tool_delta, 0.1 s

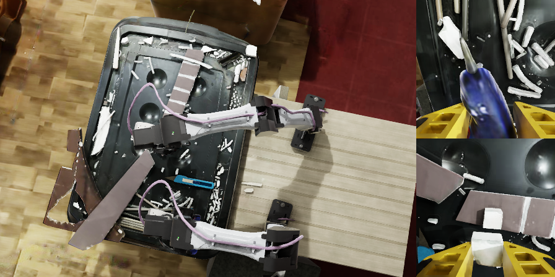R -138 1167 131, -20 98 3, 19 1 98, 24. L -93 1186 -122, -12 99 3, 19 0 98, 40. Camera 1259, 0 99 12, 100 0 0

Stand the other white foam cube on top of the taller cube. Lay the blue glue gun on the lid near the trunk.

R500504521498496501496 L500500500500500500495
